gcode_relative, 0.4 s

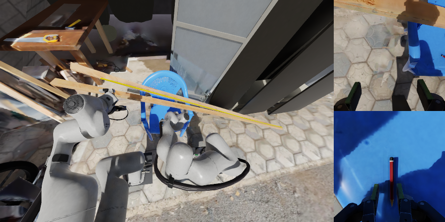R 378 -33 -14, 21 37 -90, 86 -50 -1, 34. L 344 363 420, 45 0 -89, 0 -100 0, 91. Camera -14 77 1009, 47 -9 -88, -10 -99 5

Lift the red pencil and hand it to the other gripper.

T1 G91 G1 X0.0 Y0.4 Z-5.2 A0.2 B0.2 C0.0 S23.3
T2 G91 G1 X11.0 Y-34.8 Z-21.9 A-1.6 B1.0 C0.2 S90.8
